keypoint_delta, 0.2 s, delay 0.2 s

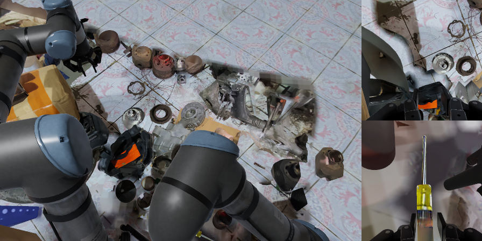R 33 1226 133, 24 91 -33, -37 -23 -90, 35. L -343 827 645, 1 100 -2, 91 0 42, 38. Camera 1254, 0 89 47, 100 0 0

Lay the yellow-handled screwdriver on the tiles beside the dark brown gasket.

R500507501502500504499499496 L500500500496500498504500502
